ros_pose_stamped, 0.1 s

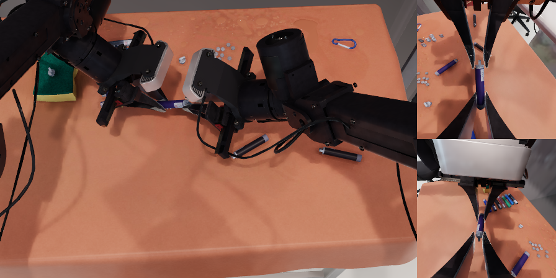R 369 -3 107, 28 79 -54, 95 -30 6, 11. L 388 55 80, -25 -67 -69, -94 34 2, 12. Camera -31 -9 850, 42 -2 -91, -4 -100 0
right_pose: {position: {x: 0.3687, y: -0.0031, z: 0.1070}, orientation: {x: -0.698, y: -0.531, z: -0.400, w: 0.264}}
right_gripper: {position: 0.0109}
left_pose: {position: {x: 0.3882, y: 0.0549, z: 0.0798}, orientation: {x: 0.533, y: -0.750, z: 0.219, w: 0.324}}
left_gripper: {position: 0.0116}

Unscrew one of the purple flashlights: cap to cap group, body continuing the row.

right_pose: {position: {x: 0.3682, y: -0.0056, z: 0.1074}, orientation: {x: -0.557, y: -0.680, z: -0.449, w: 0.161}}
right_gripper: {position: 0.0000}
left_pose: {position: {x: 0.3883, y: 0.0550, z: 0.0797}, orientation: {x: 0.533, y: -0.750, z: 0.219, w: 0.324}}
left_gripper: {position: 0.0000}
